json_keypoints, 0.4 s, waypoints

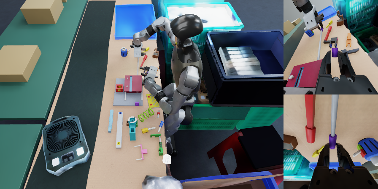R 231 -360 32, -1 -26 -97, 100 -6 0, 16. L 174 -129 57, 0 -92 -40, -93 15 -34, 15. Camera 260 737 948, -3 -61 -79, -100 5 0
{"right": {"points": [232.7, -329.7, 147.6, 213.3, -359.3, 31.5, 248.8, -361.4, 31.6]}, "left": {"points": [174.3, -18.6, 104.4, 158.1, -126.1, 50.6, 190.7, -131.3, 62.7]}}

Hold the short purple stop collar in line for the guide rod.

{"right": {"points": [232.7, -324.5, 147.4, 221.3, -354.8, 31.4, 241.3, -355.9, 31.5]}, "left": {"points": [177.5, -10.9, 113.5, 170.0, -117.7, 58.5, 188.6, -120.7, 65.2]}}
